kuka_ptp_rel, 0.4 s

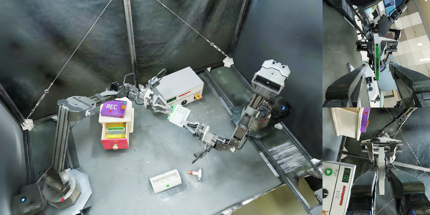R joints 29 14 43 -99 86 41, 32 -81 182, 78 63 3, -21 22 95, 10. L joints 37 33 -2 92 -83 -133, 105 -46 196, -75 -66 -8, -24 16 96, 38. Camera -480 242 1075, 56 -24 -80, -39 -92 0

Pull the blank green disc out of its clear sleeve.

R: GRIP(0.0)
L: PTP_REL {A1 -1.29, A2 0.19, A3 -0.27, A4 -0.60, A5 1.12, A6 -0.08}
